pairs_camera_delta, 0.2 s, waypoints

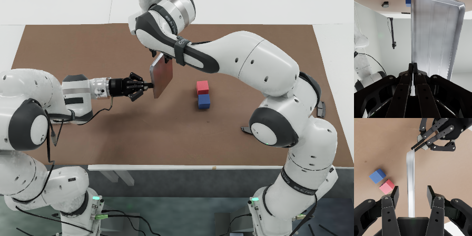R -62 -232 991, 1 43 90, -85 -47 23, 54. L -108 -133 1060, 100 -7 2, -7 -90 43, 5. Camera 1092, -1 -43 -90

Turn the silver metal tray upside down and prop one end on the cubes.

R: grip=-41 | L: grip=-5
